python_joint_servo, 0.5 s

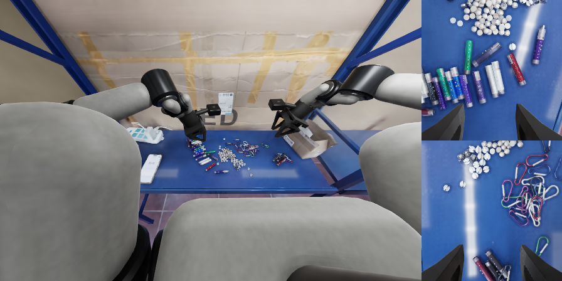R joints -25 97 -11 -140 34 29 -67, 419 -210 206, 1 40 -92, 100 -5 -1, 43. L joints -45 66 -38 -145 34 70 -43, 410 91 192, 12 -36 -92, -97 -26 -3, 39. Torso joints 685. Base. Camera 67 59 531, 68 -1 -73, -1 -100 0
right.servo_j([-0.433, 1.689, -0.190, -2.446, 0.599, 0.514, -1.168])
right.gripper.move(0.043)
left.servo_j([-0.781, 1.146, -0.663, -2.535, 0.587, 1.214, -0.746])
left.gripper.move(0.039)
torso.move(0.685)
base.move(0.000, 0.000, 0.000)

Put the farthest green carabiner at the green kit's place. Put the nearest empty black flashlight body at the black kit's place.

right.servo_j([-0.421, 1.357, -0.301, -2.327, 0.115, 0.804, -1.346])
right.gripper.move(0.042)
left.servo_j([-0.973, 1.021, -1.044, -2.320, 0.123, 0.930, -1.033])
left.gripper.move(0.033)
